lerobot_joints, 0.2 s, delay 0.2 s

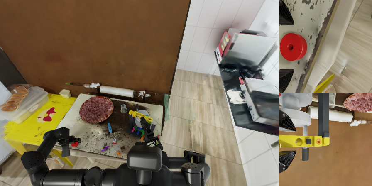R joints -37 -37 87 -138 80 69 27, 444 11 282, 92 40 -2, 1 0 100, 39. L joints 87 88 71 -84 -75 -54 -13, 336 603 31, 23 7 -97, -28 96 0, 86. Camera -121 26 1207, 68 1 -73, 4 -100 2
{"right_j1.pos": -37.5, "right_j2.pos": -37.2, "right_j3.pos": 87.3, "right_j4.pos": -137.8, "right_j5.pos": 79.7, "right_j6.pos": 68.6, "right_j7.pos": 26.7, "right_grip.pos": 37, "left_j1.pos": 87.1, "left_j2.pos": 88.2, "left_j3.pos": 71.0, "left_j4.pos": -84.0, "left_j5.pos": -74.8, "left_j6.pos": -53.9, "left_j7.pos": -12.6, "left_grip.pos": 81}

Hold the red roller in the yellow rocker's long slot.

{"right_j1.pos": -37.5, "right_j2.pos": -37.2, "right_j3.pos": 87.3, "right_j4.pos": -137.8, "right_j5.pos": 79.7, "right_j6.pos": 68.6, "right_j7.pos": 26.7, "right_grip.pos": 37, "left_j1.pos": 87.7, "left_j2.pos": 88.8, "left_j3.pos": 70.4, "left_j4.pos": -83.5, "left_j5.pos": -74.8, "left_j6.pos": -52.8, "left_j7.pos": -12.2, "left_grip.pos": 82}
